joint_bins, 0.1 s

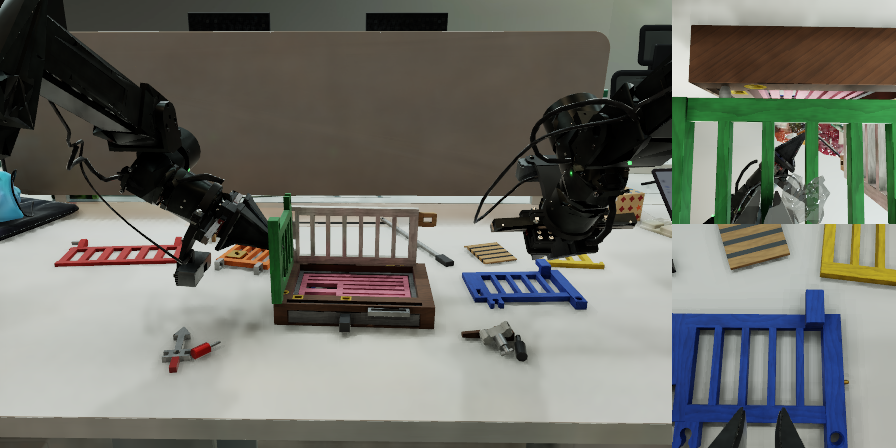R joints 8 99 62 -11 6 5, 456 -256 68, 65 -1 -76, 1 -100 2, 18. L joints -9 128 103 -54 60 -101, 433 90 94, -6 -87 -50, 100 -6 0, 6. Camera -228 17 343, 95 0 -32, 0 -100 0

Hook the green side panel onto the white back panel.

128 128 128 128 128 128 48 128 128 128 129 127 127 0
